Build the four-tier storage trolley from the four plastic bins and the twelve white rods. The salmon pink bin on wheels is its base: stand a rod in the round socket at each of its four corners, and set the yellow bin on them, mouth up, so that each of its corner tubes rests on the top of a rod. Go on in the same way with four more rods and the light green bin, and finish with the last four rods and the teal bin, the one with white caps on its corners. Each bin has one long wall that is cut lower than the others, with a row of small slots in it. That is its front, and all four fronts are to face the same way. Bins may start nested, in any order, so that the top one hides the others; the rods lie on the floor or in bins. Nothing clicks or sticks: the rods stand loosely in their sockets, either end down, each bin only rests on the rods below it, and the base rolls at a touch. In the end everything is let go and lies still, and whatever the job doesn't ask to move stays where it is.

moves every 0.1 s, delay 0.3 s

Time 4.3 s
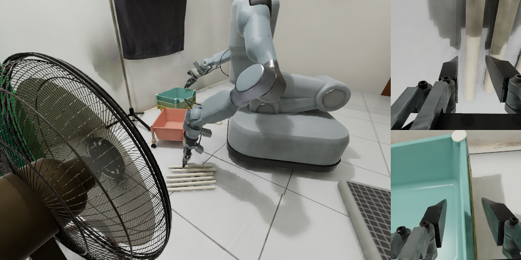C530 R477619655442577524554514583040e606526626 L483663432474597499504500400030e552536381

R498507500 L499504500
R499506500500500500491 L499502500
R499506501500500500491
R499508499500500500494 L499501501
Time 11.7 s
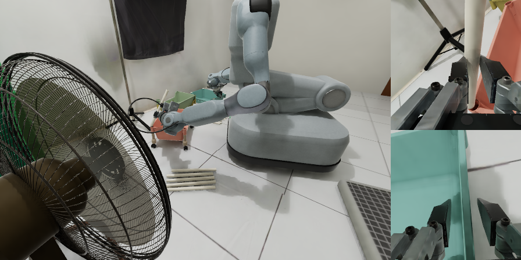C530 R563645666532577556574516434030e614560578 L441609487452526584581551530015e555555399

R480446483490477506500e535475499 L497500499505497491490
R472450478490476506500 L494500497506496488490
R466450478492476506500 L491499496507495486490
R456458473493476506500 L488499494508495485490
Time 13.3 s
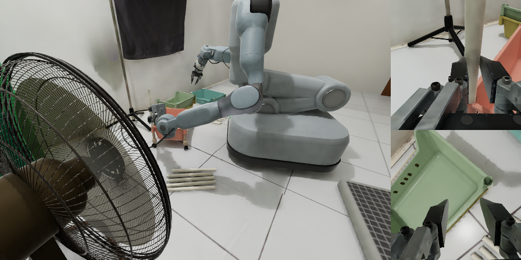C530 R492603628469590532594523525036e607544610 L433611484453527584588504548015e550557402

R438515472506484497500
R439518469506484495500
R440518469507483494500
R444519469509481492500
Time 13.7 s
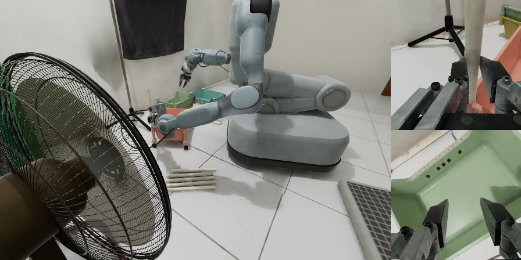C530 R466607618464588531587520546036e584549612 L433611484452527584587504548015e550557403

R448520469511479489500
R458521472512479487500
R467520477512480487500e445483493
R480523485508487490500e460482499
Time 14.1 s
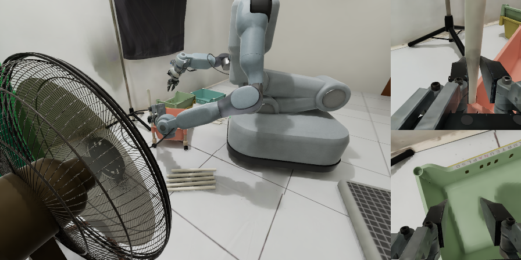C530 R445612607463587532575508566036e562553607 L433611484452527584587504548015e550557403

R487522491505493494500
R496516495502498496500
R500508496e494497499
R501502500e498496503
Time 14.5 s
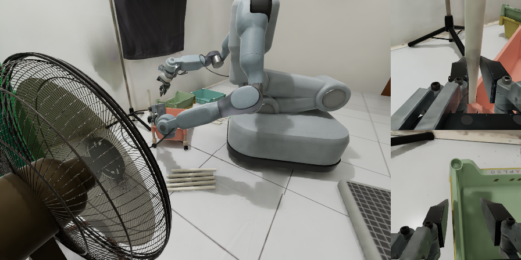C530 R430620598468587536555486583036e541548604 L433611484452527584587504548015e550557403

R501502501
R502503499
R502502498
R501502498
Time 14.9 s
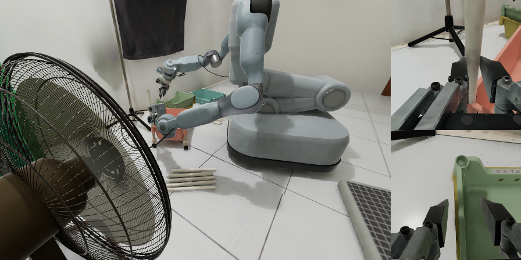C530 R429622597469588537553484583036e538547603 L433611484452527584587504548015e550557403

R501502499
hold
hold
hold
R500509501 L499505499501499499490
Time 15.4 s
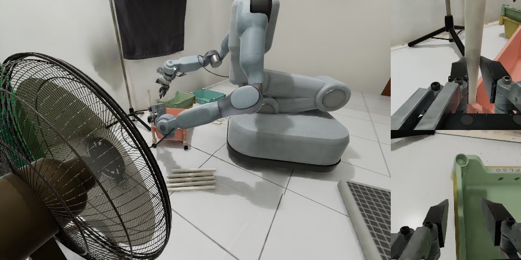C530 R430623597470588537553484583036e538547603 L433611484452527584587504548015e550557403

R500517502 L498511498501499498490
R502521503 L499510499501499498514
R503521503e496494505 L500507500500500499506
R502521503500500500495e495492506 L502503501500501500524
R501518506501500500495 L503501500500501500518
R501516506501500500488 L504501499500500500514
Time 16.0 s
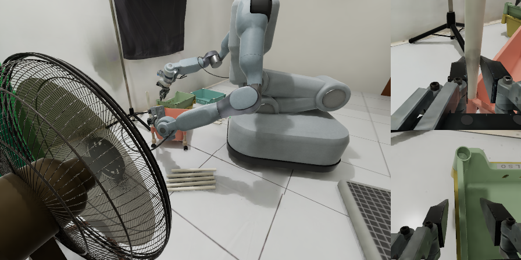C530 R430629597470588536553484583036e538547602 L432613483452527583587502550019e549558404

R501514503500500500491 L504500497
R501510502500500500482 L510500488500501500500
R500506502500501500486e496495503 L515499480499502500500
R500502501500500500479e495493505 L520505475492508504500
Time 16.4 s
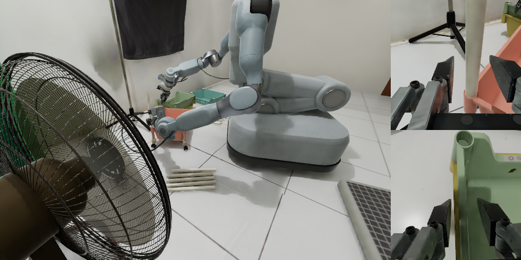C530 R431636598470588536553484583028e537546603 L432614483452527583587502550039e549557403

R498499503501500501485 L523509477486514508500
R498498503500500501493 L522511478483516509500
R498499500 L522513482483517509500
R498499499 L522512484483517509500
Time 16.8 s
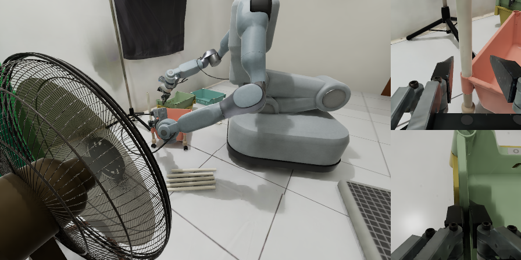C530 R431639598470588537553484583005e536545603 L438615475457531585590510542040e551554398

R498499499 L522513483483517509500
R498499499e495493504 L525514482483517509500
R499499499e495493505 L526515482483517509500
L528515481483517509500
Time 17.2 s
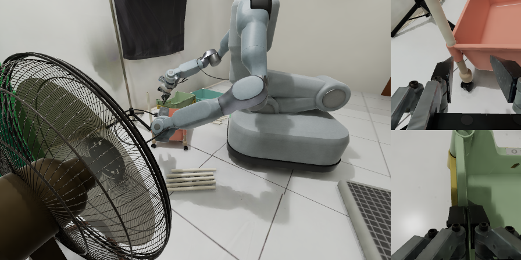C530 R431639599470588537553483583003e536545604 L446620466471548583594530515040e548546390

L530515480483518509500
L531515479483518508495
L531515479483517508495
L531515480483517509495
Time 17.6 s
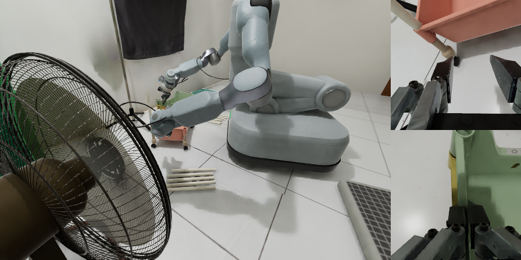C530 R431639599470588536553484583003e535543605 L455626457482565574589543484040e548539384

L532514480483518508500
Re495494503 L532514481483518508500
Re495494503 L531514480483518508500
L532515482484517507500e501475487
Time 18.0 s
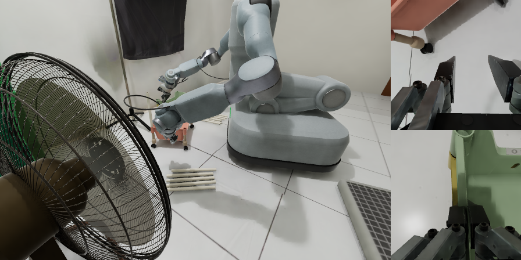C530 R431639599469588536553484583003e535543605 L466633446488580558575546452035e550531378

L529515483484517508500e499475488
L528516484483518508500
L528516487484518507500
L524516488484517507500
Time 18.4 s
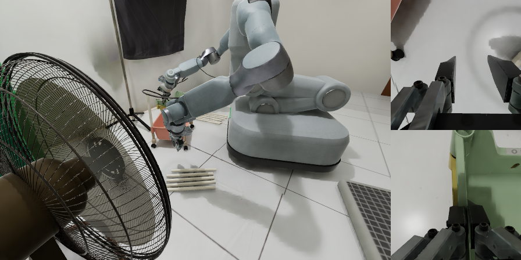C530 R431638598469588536553484583003e534542606 L475639436488591539554539425035e552523373

L522517488483517507500
L520518492484517507500
L518519495484517507500
Re496495502 L515522497487514506500
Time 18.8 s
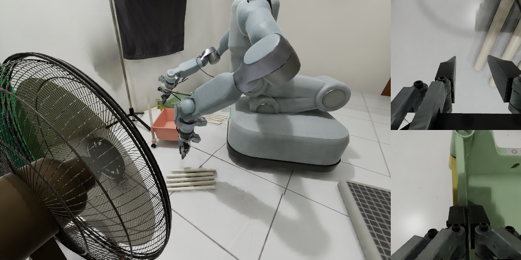C530 R431639598469588536553484583003e534542606 L482645428483597517528522407035e553519371

Re496495502 L512524501491510504500
L507515498495505501500
L505506499
hold
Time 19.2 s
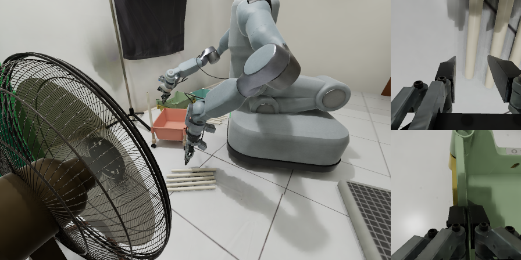C530 R431638598469588536553484583003e534541606 L487653426474596502505503400035e554523373

L502501499
L502501499
L502501499
L502501499
